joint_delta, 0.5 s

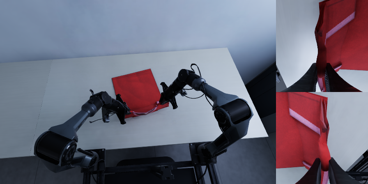R joints 21 103 -68 32 66 80, 268 -99 130, -19 43 -88, -96 -27 8, 12. L joints -24 88 -46 -39 48 -98, 222 97 135, 1 -49 -87, 98 16 -8, 11. Camera -48 46 897, 45 -1 -89, -6 -100 -2

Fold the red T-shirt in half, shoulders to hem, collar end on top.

R504544214447515598488 L584599143630694391489
